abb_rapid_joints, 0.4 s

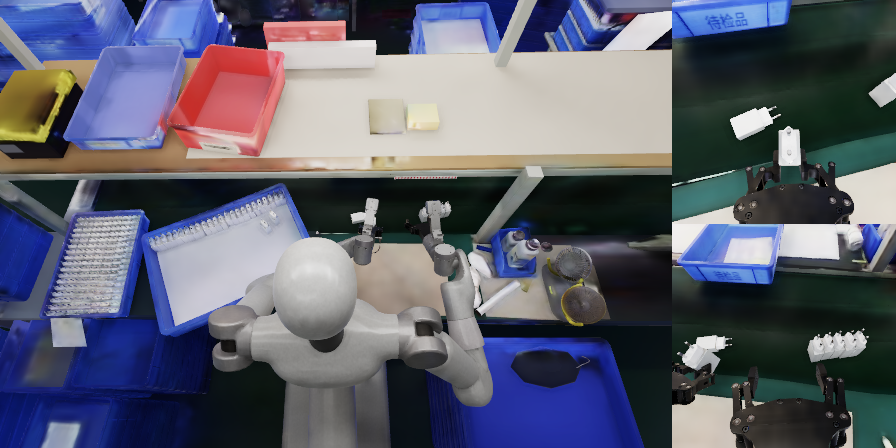R joints -17 37 12 -124 44 50 -5, 455 -315 161, 83 11 -55, 14 -99 1, 71. L joints -40 -6 70 -77 -78 24 69, 479 -151 73, 69 -18 -70, -19 -98 7, 21. Camera -155 -43 1313, 46 2 -89, 0 -100 -2
T_ROB_R: MoveAbsJ [-16.7,36.8,12.4,-123.6,44.1,50.3,-5.3], vmax, fine, tool0;
T_ROB_R: g_MoveTo 70.6;
T_ROB_L: MoveAbsJ [-39.8,-5.7,69.8,-77.4,-78.2,23.8,68.6], vmax, fine, tool0;
T_ROB_L: g_MoveTo 21.4;

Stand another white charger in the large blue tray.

T_ROB_L: MoveAbsJ [-37.9,13.9,63.6,-104.0,-87.2,34.9,72.3], vmax, fine, tool0;
T_ROB_L: g_MoveTo 0.0;
